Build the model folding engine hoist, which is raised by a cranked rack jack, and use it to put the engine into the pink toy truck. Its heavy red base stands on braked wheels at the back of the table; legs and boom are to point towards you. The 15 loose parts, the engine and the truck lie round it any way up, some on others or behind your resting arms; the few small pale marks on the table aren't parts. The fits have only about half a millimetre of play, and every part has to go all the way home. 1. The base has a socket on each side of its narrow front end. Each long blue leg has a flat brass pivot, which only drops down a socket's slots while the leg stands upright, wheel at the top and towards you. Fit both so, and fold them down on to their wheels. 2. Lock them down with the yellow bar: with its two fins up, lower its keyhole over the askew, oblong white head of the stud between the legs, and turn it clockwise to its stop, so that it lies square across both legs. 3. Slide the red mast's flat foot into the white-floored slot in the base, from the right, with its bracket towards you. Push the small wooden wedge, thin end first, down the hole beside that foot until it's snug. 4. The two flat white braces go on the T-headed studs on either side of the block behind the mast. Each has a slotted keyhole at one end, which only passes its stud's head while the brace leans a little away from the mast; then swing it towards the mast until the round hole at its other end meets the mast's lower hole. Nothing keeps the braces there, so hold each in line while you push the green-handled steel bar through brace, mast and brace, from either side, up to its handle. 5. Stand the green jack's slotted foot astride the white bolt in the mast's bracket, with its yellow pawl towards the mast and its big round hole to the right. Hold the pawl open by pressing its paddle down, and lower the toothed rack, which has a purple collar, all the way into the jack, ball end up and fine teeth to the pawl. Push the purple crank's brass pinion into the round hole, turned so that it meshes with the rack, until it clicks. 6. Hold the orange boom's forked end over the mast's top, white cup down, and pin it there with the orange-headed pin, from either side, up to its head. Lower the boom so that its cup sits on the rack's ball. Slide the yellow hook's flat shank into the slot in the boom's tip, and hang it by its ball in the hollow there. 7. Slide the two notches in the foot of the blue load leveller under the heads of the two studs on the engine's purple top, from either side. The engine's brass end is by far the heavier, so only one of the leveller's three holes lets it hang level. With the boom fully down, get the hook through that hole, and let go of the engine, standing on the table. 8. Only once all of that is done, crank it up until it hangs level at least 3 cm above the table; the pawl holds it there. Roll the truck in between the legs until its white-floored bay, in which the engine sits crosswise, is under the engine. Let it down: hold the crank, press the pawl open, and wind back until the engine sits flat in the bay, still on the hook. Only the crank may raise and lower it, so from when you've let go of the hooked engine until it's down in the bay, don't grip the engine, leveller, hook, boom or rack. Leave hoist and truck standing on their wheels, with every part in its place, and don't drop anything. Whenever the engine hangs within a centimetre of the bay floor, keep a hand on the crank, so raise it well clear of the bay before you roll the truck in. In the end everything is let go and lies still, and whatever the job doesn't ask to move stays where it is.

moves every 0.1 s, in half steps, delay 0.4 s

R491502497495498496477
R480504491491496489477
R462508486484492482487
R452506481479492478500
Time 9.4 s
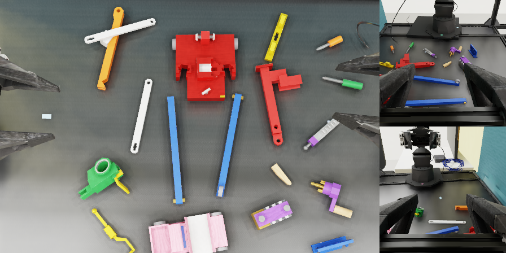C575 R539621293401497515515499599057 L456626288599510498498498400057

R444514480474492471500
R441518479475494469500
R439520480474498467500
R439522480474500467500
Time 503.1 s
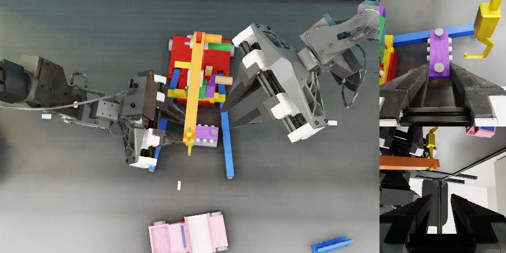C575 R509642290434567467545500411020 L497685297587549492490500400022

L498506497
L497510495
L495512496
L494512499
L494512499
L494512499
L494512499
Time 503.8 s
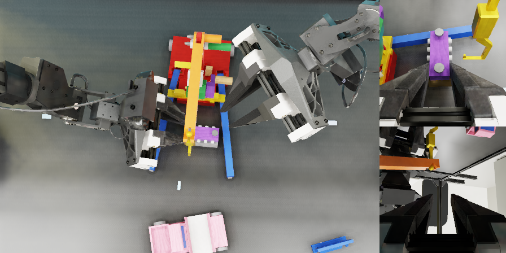C575 R509642290434567467545500411020 L497685297587549492490501400022

L497510499
L496508501
L497506499
L498504501
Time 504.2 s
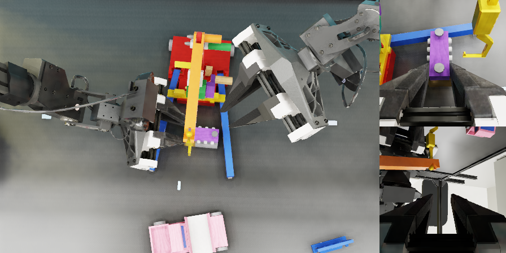C575 R509642290434567467545500411020 L497686297587549492490500400022

L497504499
L496504501
hold
hold
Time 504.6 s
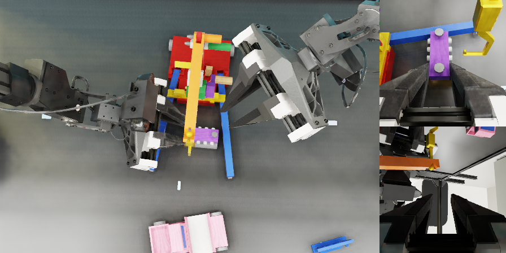C575 R509642290434567467545500411020 L497687297587549492490500400022

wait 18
L500500500500500500514
L500500500500502500511
L500498500500502500509
hold
hold
hold
hold
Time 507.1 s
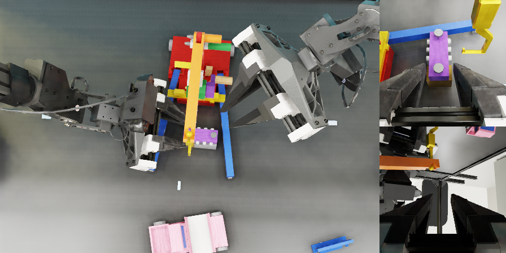C575 R509642290434567467545500411020 L497687296587549491489501401031

L501500504
hold
hold
hold
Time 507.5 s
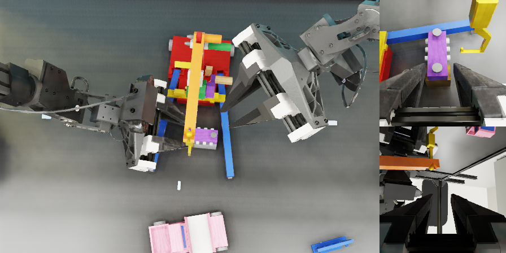C575 R509642290434567467545500411020 L497687296587549490489500401031

hold
R506508491506494498506 L485488503
R510512482511488498506 L472478504
R519520466518480498500 L451468513498496494500
R525528455522474497500 L437460517498492489500
R534532449527468497500 L437458527494486480500
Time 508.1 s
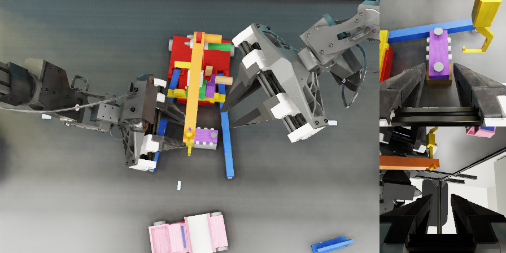C575 R509642290434568467545501411021 L496688296586550491489500401031

R537534447529464498500 L442458536493480471500
R539534450531462499500 L443464544496476469500
R539536450531462499500 L442464550501472468500
R541536457531462499500 L444464549503472472500
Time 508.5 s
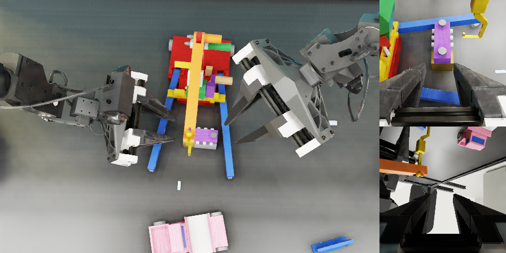C575 R512646285439572467555509417026 L488683299588546492492499400031

R541534457531462499500 L444468546504472473500
R541532461529460500500 L451476539506478480500
R541532464530460502500 L457484533507482486500
R541530468530462502500 L470498520504488495500
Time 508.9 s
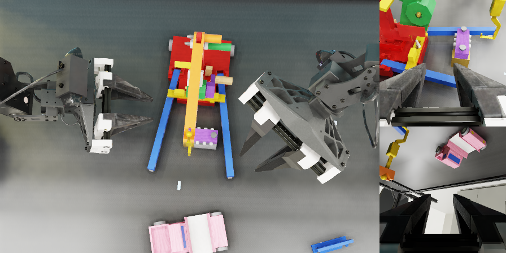C575 R518651277446578468572522434026 L479676306596529505506496400031

R541530468530460502500 L483506506
R541530471528460503500 L490510499
R540530474528460503500 L492510495
R541530475528460503500 L495510496
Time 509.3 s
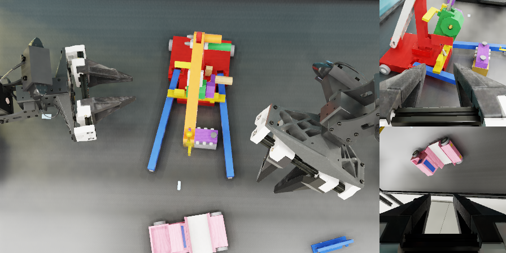C575 R524656270453583470584532457026 L472670313597516518519497402031

R541528478528458503500 L495508496
R540528481528458506500 L495508496
R538526482528458506500 L496506498
R538526485528458506500 L498504497
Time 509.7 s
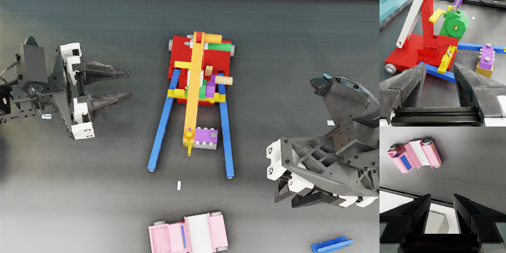C575 R531660265458587474591539483026 L471670314597515520521497402031

R538526485528458506500
R536526486526458507500
R536526489526458507500
R534524490526458507500
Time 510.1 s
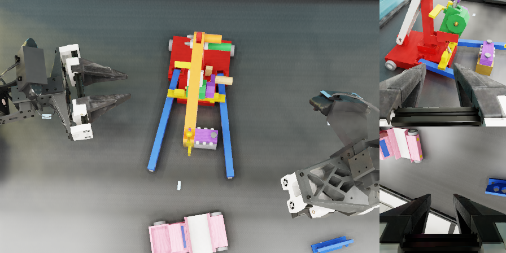C575 R537664261461589478590543512026 L470671314597516520521498402031

R534524490526458507500
R532524491526456507500
R532522491526456507500
R530520495524458508500
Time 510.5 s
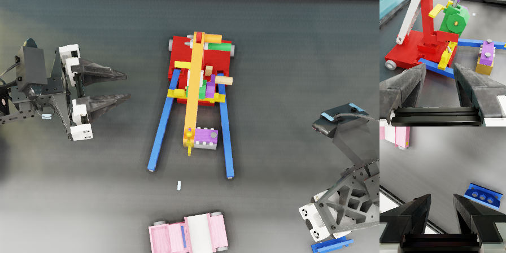C575 R543668258462590482581543540026 L470671314597516520521498402031

R530522495524458508500
R528522496524458508500
R530520495524456508500
R528520496524456508500
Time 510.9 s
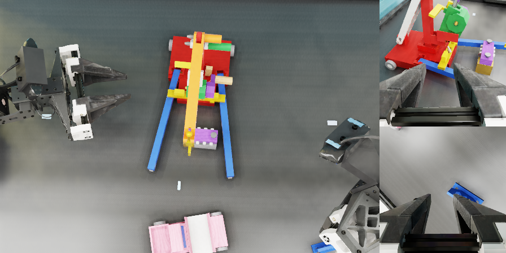C575 R548670256461591485566539564026 L470671314597516520521498402031

R527520494523456509500
R527520497523456509500
R527520497524456511500
R525520498524456511500
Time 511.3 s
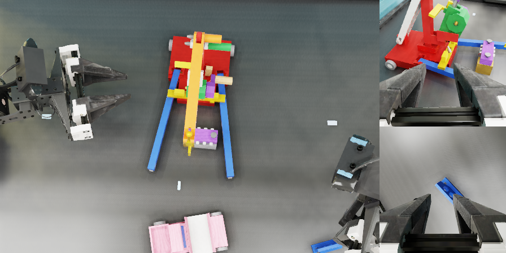C575 R553673255460591487546532583026 L470671314597516520521498402031

R524518496524456511500
R522516497521458510500
R521518499520460509500
R516516502516470506500
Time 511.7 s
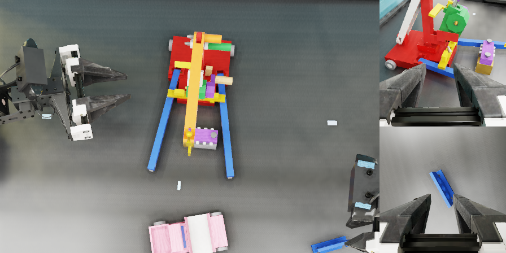C575 R557675253457589488522523595026 L470671314597516520521498402031

R514514500514472507500
R514514500514472507500
R514514500514474507500
R513512501513476506500
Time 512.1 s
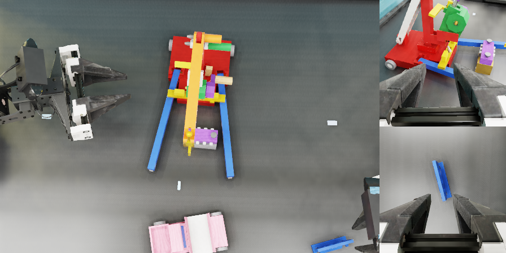C575 R560677252454588487498513599026 L470671314597516520521498402031

R512512500513476506500
R510510501509482503500
R508510502507490500500
R504510502504496499500
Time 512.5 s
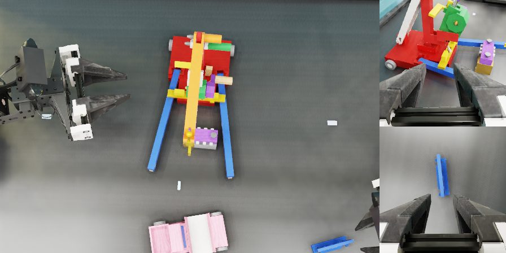C575 R562678252452586486483506598026 L470671314597516520521498402031

R502508503
R503508505
R503508505
R502506503
